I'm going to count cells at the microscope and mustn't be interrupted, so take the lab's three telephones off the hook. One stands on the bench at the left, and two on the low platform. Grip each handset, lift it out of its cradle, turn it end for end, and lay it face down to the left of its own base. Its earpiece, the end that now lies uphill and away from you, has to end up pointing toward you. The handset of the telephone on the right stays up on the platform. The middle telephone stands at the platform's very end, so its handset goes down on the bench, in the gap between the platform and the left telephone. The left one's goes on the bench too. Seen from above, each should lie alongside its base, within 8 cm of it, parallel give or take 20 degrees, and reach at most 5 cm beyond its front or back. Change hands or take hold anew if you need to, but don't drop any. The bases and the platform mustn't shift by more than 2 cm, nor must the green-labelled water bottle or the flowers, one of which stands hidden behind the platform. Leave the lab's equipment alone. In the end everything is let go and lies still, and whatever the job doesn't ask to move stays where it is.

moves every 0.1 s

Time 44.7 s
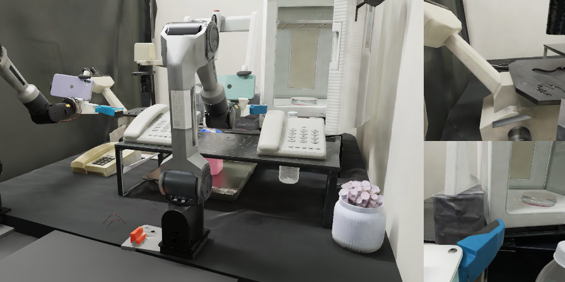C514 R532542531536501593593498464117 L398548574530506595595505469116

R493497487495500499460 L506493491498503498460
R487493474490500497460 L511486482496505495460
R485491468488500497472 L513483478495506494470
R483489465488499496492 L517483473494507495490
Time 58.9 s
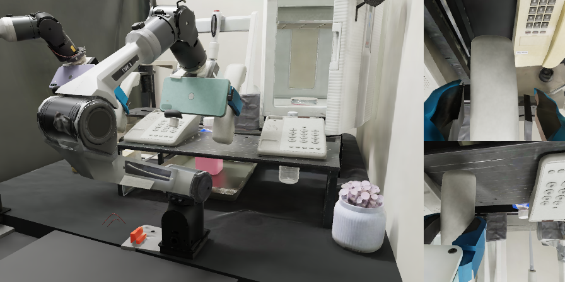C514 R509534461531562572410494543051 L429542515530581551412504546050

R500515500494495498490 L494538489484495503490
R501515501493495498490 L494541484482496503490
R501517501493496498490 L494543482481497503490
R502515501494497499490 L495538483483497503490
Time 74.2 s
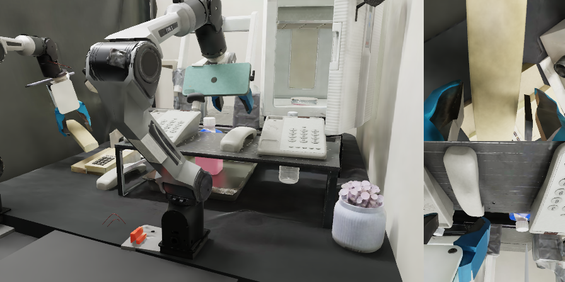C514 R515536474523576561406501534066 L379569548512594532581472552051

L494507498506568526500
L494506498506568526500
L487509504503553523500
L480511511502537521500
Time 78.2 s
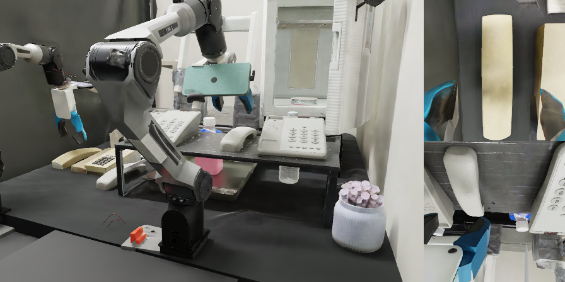C514 R515536474523576561406501534066 L371577556509596527593501463062

hold
hold
hold
hold
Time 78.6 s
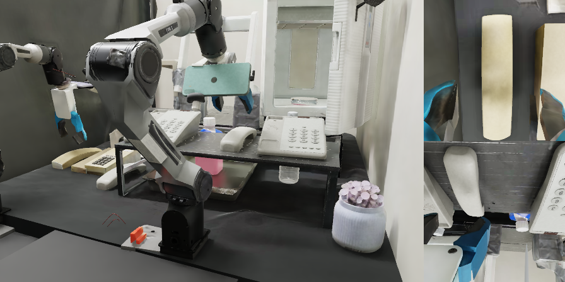C514 R515536474523576561406501534066 L371577556509596527593501463062

done
